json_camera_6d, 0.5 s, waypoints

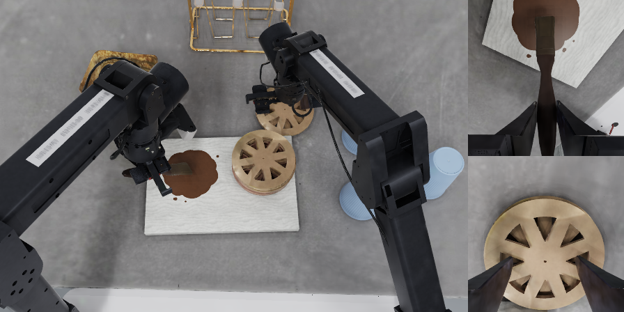R 110 -102 945, 1 27 96, 99 -11 2, 66. L -159 25 767, -12 45 88, 49 80 -34, 20. Camera 856, -1 -38 -93
{"right": {"position": [0.110, -0.102, 0.945], "rotation": [-0.117, -0.955, 0.274, 0.993, -0.115, 0.025], "gripper": 0.066}, "left": {"position": [-0.159, 0.025, 0.767], "rotation": [0.861, -0.394, 0.322, 0.493, 0.800, -0.340], "gripper": 0.020}}

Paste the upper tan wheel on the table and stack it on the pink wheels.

{"right": {"position": [0.105, -0.128, 0.868], "rotation": [-0.147, -0.962, 0.229, 0.988, -0.132, 0.082], "gripper": 0.052}, "left": {"position": [-0.159, 0.025, 0.767], "rotation": [0.861, -0.393, 0.322, 0.493, 0.800, -0.341], "gripper": 0.000}}
